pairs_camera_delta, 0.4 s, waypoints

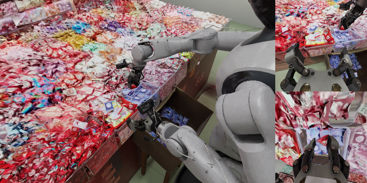R -37 -36 1102, -27 71 65, 64 -38 67, 37. L 2 104 821, -65 -31 70, 74 -47 48, 121. Camera 882, 0 -73 -69

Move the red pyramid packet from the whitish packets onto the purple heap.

R: position x=+0 y=+3 z=+3 rotation rx=-0.1 ry=+0.5 rz=+0.2 grip=-37
